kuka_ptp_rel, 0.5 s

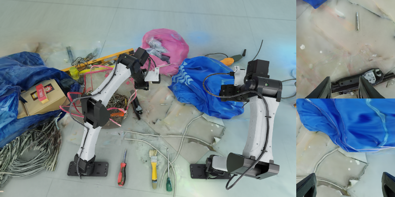R joints -12 77 100 -86 -6 -10, 270 -349 310, 47 1 -88, 0 -100 -2, 76. L joints -32 128 135 -79 13 55, 400 20 186, 14 -36 -92, -99 -4 -13, 32. Camera -151 0 956, 52 1 -85, 2 -100 0

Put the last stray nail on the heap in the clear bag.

R: GRIP(76.8)
L: PTP_REL {A1 -4.05, A2 7.77, A3 -8.17, A4 15.86, A5 1.21, A6 -6.26}
L: GRIP(32.9)
